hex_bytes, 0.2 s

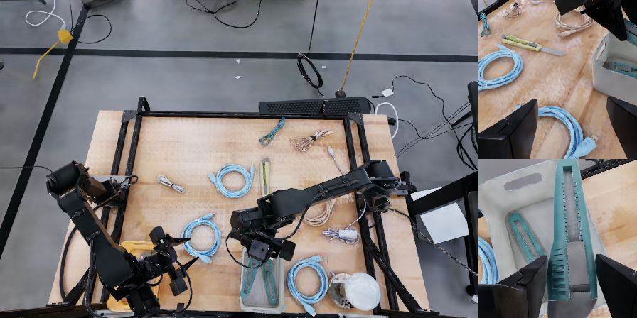R 57 890 89, -17 84 -52, -93 3 35, 35. L -132 848 103, 75 51 43, 47 5 -88, 49. Camera 1033, 0 91 41, 100 0 0

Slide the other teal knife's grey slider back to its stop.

80B7F17F78187FC7E3FFF800800800800800800605
